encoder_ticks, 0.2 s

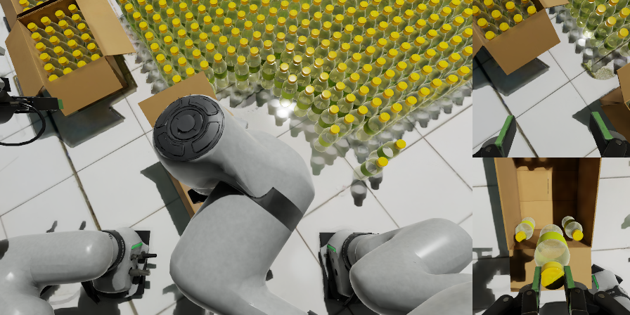R joints 29 -31 33 -130 16 102 25, 154 0 379, 1 -2 -100, 51 -86 2, 30. L joints 5 -63 7 -161 2 127 10, 349 446 403, 48 1 -88, 1 -100 0, 91. Camera 59 -45 929, 28 4 -96, 1 -100 -4
2376,1698,2421,567,2225,3214,2337,30,2101,1332,2125,219,2076,3490,2160,91

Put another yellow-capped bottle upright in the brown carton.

2385,1694,2433,573,2244,3211,2363,0,2101,1332,2125,219,2076,3490,2160,91
